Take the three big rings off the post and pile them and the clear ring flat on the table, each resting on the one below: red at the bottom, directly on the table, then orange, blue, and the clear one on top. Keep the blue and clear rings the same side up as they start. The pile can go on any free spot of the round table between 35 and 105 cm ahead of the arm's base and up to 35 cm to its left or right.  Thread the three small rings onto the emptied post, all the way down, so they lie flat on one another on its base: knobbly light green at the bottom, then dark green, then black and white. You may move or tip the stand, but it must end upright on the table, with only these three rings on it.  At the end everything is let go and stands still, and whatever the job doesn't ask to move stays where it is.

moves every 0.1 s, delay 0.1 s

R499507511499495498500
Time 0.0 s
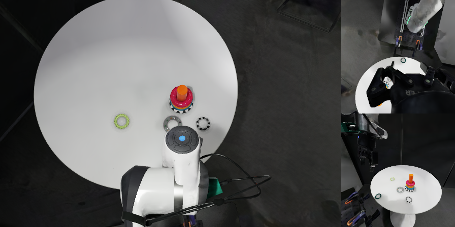C577 R500738249499596473406490467088e496645152

R497515521498490495500
R495528541496480490500
R494538558495473486500
R492545571493468483500
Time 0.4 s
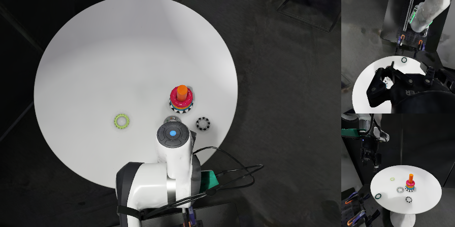C577 R498744256509596473411495454088e494644161

R492550579491465482500
R492551582491464481500
R493552584491464481500
R493551585491464482500
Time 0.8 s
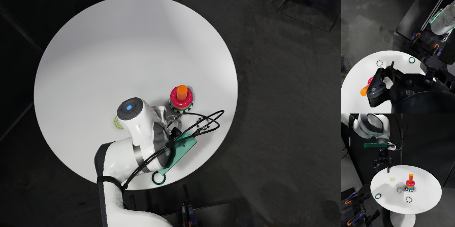C577 R496757274532591474430504429088e488645183

R492549585492465482500
R492548585492465482500
R491548585492465482500
R490549585492465482500
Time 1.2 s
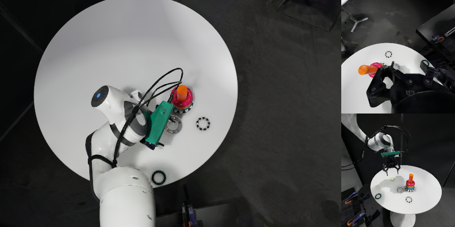C577 R494772296556581483461508408088e479654207

R489549585493465482500
R490547581493467483500
R490544577494469484500
R492534564495475487500
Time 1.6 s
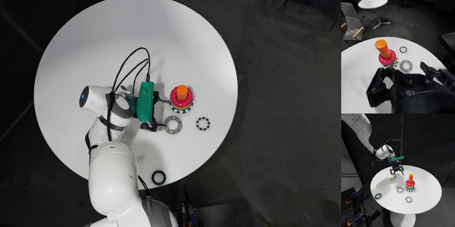C577 R491788319573568503501504400088e471669225

R495525553496480490500
R497513536498488493500
R499504524499493496500
R499498516500496498500
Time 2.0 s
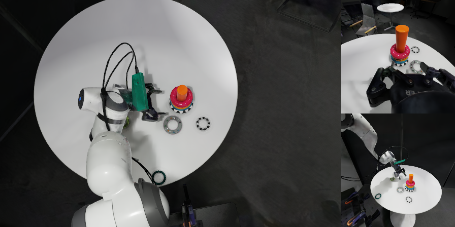C577 R490795329577563511515500401088e467678232

R500496512500497499500
R500496509
R501497508
R500499506
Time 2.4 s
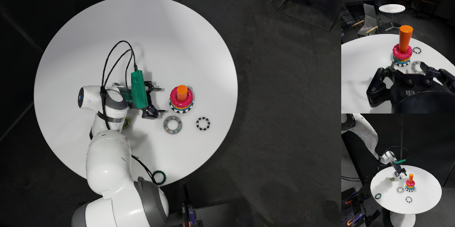C577 R490795331577562513517499401088e467680233

R500500504
R500501502
hold
hold
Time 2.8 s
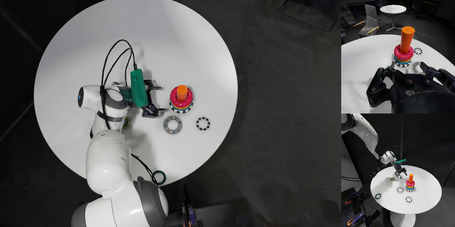C577 R490794332577562514518499402088e466680233

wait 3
R507507502
R515514504
R522520505
R525523506
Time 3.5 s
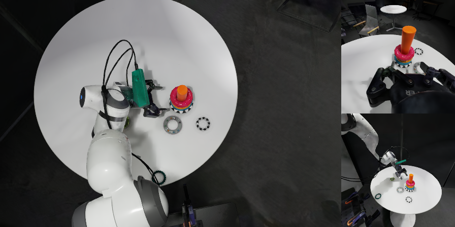C577 R492797333578561514519499402088e467681234

R523522506
R516516505
R513511504
R511506504
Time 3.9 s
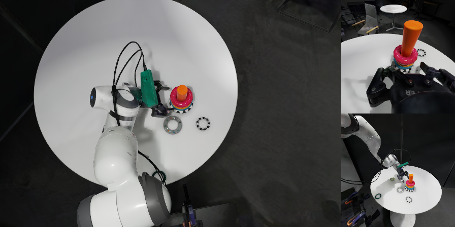C577 R498802334578561514519498402088e468684236

R511504504
R511504503
R510504502
R510504502
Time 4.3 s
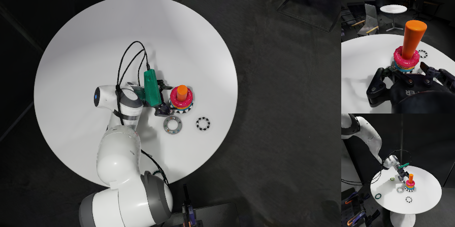C577 R502803335578561514519499402088e469685237

R510503502
R509503502
R507502501
R504502501
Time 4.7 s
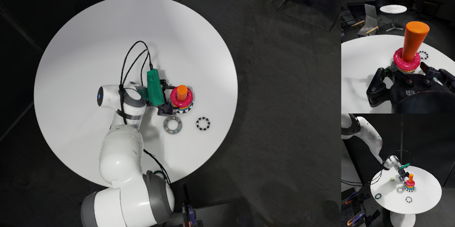C577 R504803336578561514519499402088e470685237

R502502500
R501502500
R501502500
R501502500
R501502500
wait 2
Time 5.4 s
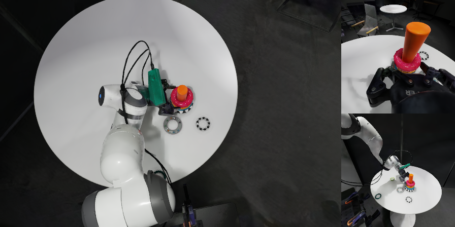C577 R505804336578561514518499402088e470685237

hold
hold
hold
hold
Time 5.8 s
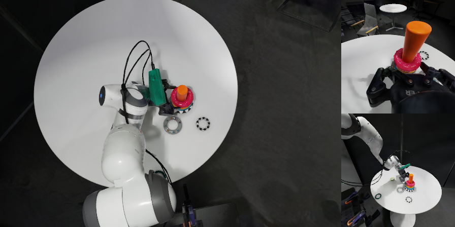C577 R505804336577562514518499402088e471685238

hold
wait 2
R501499499501500499460
R501499499501500499460
R501499499501501500460
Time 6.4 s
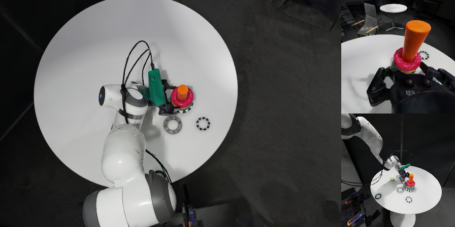C577 R505804336577562514518499402086e471685238

R500500499500501500460
R500500499500500500460
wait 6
R499487496500502501490
R498473493500504503490
R498451493500504503490
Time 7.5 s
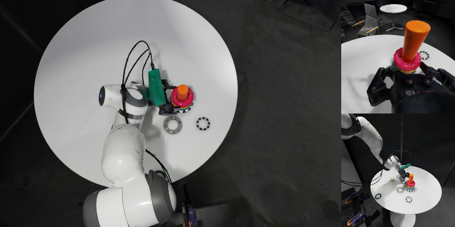C577 R505803337577562514518500402085e471684237

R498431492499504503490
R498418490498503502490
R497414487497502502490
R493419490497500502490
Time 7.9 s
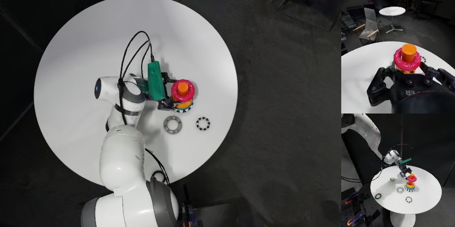C577 R505783339578561514515503401081e472676232

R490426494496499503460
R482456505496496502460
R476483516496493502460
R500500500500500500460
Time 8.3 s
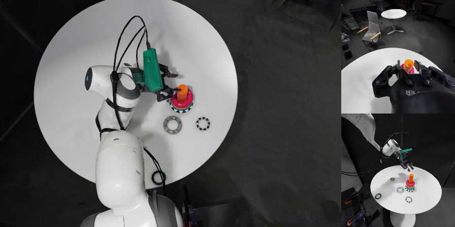C577 R502765341577562516518503402050e474669226

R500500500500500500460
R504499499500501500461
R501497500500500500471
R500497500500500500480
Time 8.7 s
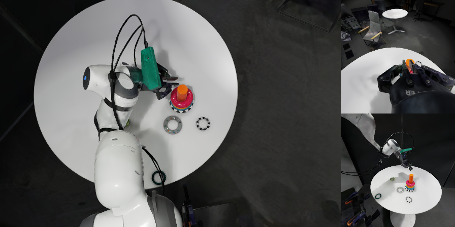C577 R501765341577562517519503402015e473669226

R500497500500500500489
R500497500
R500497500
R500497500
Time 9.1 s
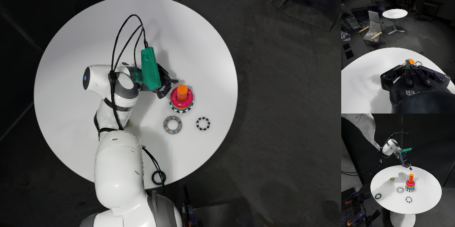C577 R501765341577562517519503402000e473669226

R492505494509503506540
R484513488517505511540
R479521479526508516540
R478525471530510519540
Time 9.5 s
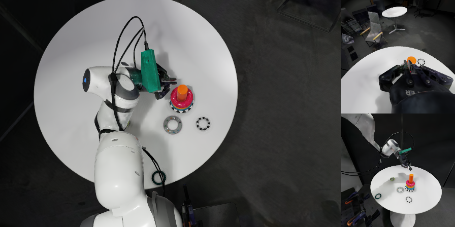C577 R498769341573565522513518403020e474667224

R482527467533511520540
R485527465534511522540
R491528464534511522540
R494530464534511523540
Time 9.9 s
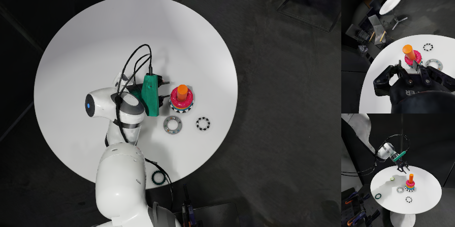C577 R493778336563567539496553415054e474663220

R500529466531510521534
R501523472523508517525
R503522475522508517516
R502514481517506513508
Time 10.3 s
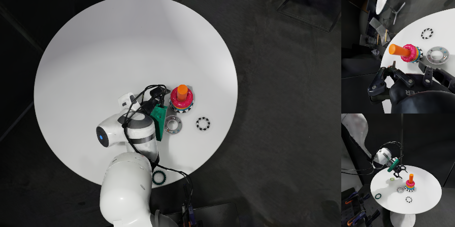C577 R493787329556564552478573435088e475661217

R506515483518506513500
R510518484520506514500
R508514488515504511500
R505511491508503507500
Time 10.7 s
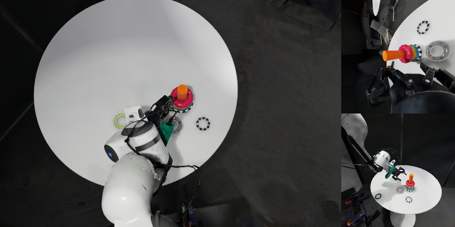C577 R496790325553560561467580450088e474661217

R501506495503501504500
R499503498
R499502498
R499502498
